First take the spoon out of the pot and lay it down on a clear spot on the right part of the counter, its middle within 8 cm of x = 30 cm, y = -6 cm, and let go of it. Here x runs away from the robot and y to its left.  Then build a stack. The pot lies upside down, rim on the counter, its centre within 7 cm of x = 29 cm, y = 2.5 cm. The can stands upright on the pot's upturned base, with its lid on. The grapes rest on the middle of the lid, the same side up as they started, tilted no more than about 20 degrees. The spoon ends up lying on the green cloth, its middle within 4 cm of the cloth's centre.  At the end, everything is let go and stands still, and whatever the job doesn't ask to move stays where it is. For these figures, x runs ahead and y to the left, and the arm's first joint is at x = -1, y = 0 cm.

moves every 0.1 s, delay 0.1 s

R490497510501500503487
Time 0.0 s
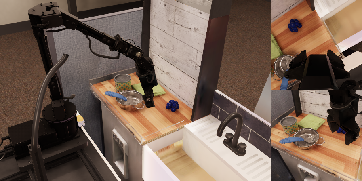C533 R516636441525597499501501600051

R482492522502498504487
R474495528503499507493
R470497531503499508500
R469500529503499509500
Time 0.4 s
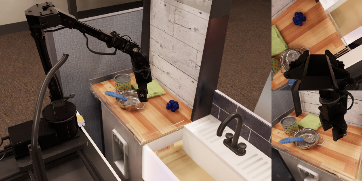C533 R510635447517598501505498600039

R468503529503500510500
R468505528502501510500
R468506527501500511500
R478504518501498507500
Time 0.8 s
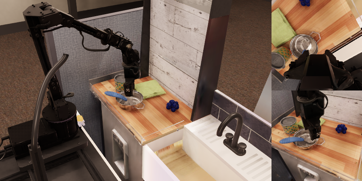C533 R498637458504600505512495599039

R481504516502499505500
R480506517502501506500
R481505518502500506500
R483505514501499505500
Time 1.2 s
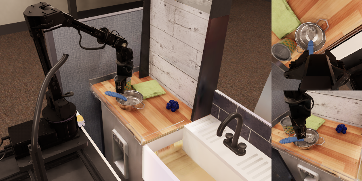C533 R492638464497600508516492598039

R486505511500500504500
R490503508
R492504507501499502500
R492504507501499503500
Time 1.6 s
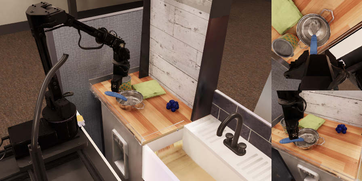C533 R488639467492599510518492598039

R492505507501500503500
R493504508
R492504508501500502500
R493504508
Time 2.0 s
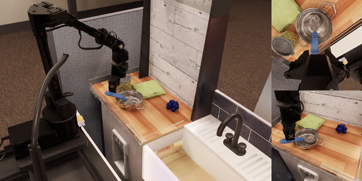C533 R485641469488599511521492597039

R496503505
R498501504
R498501503
R499501503
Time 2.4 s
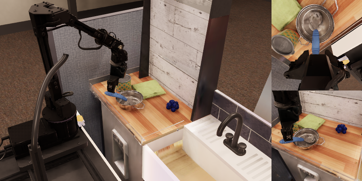C533 R484641470487599511522492597039

R498501503
R498501503
R499501502
hold
hold
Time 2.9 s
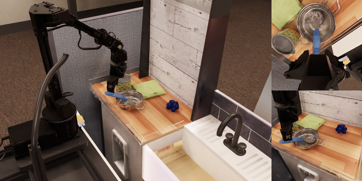C533 R484641470488599511521492597039

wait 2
R498506500500499501500
R497512499
R496514497499500502500
R497509498
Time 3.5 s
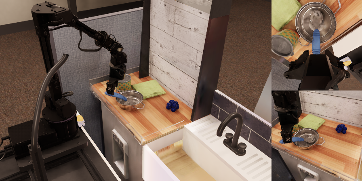C533 R483644470487598511523492597039

R499507500
R500508501
R500508501500499499500
R500508501
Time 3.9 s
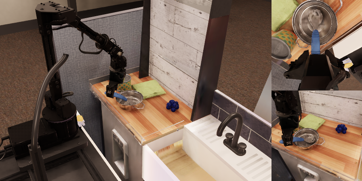C533 R483647470486598511523492597039

R499508502
R500506501501499500500
R499503500501499500461
R500501499500499500461
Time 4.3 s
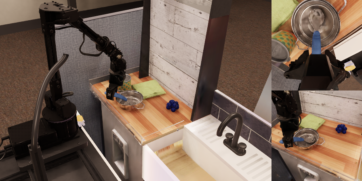C533 R483650471487598512522491597032

R500500499500499500475
R500500500500499500477
R500500500500499500477
R500500499500499500477
hold
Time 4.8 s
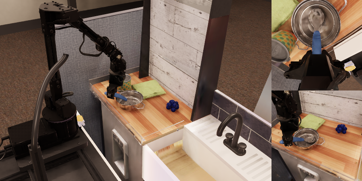C533 R483650471487598512522491597024

hold
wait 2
R504481502502502498490
R508462505503503496490
R519457495500505495490
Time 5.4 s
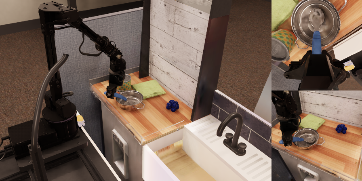C533 R483648471486598512521491597024

R533459487498506493490
R537481481496507494490
R538498480496506495490
R536507480496505496490
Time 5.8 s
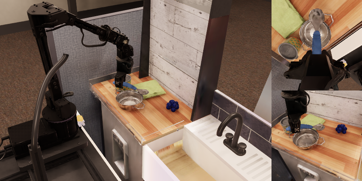C533 R493637467494599509525492597024

R525506486497504498490
R526508487498503497490
R531511485497502495490
R535514482497504494490
